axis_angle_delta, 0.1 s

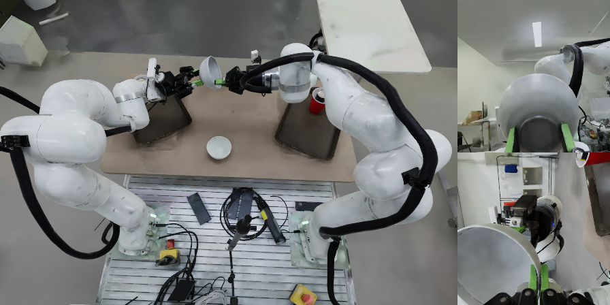R 435 64 338, 0 98 -19, 0 -19 -98, 4. L 435 133 365, 1 -91 42, -100 0 1, 45. Camera -208 14 1062, 44 0 -90, 4 -100 2

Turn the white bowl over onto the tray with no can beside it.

right position: -0.1 0.4 -0.2; rotation: -0.70 0.22 0.68 0.2; gripper: 0.0
left position: 0.0 -0.4 0.1; rotation: 0.32 -0.86 -0.40 0.1; gripper: 0.6
